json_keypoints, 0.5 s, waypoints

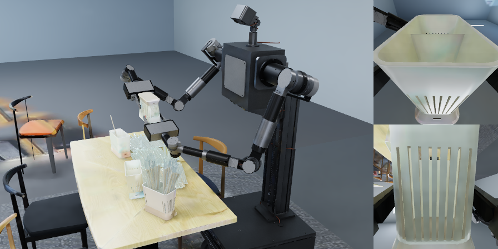R 492 -207 334, -9 86 -51, -100 -10 1, 66. L 483 -124 296, 9 -95 31, 100 9 -2, 82. Camera 967 1666 927, -33 -88 -34, -94 35 0
{"right": {"points": [502.8, -309.7, 395.1, 534.8, -202.5, 333.8, 448.9, -211.0, 335.0]}, "left": {"points": [471.6, -10.0, 259.5, 533.7, -118.9, 295.5, 432.1, -128.4, 297.2]}}

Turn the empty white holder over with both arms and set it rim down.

{"right": {"points": [502.8, -309.7, 395.1, 532.1, -202.8, 333.8, 451.7, -210.7, 334.9]}, "left": {"points": [464.5, 48.9, 335.9, 527.4, -65.2, 341.4, 426.0, -75.4, 343.9]}}
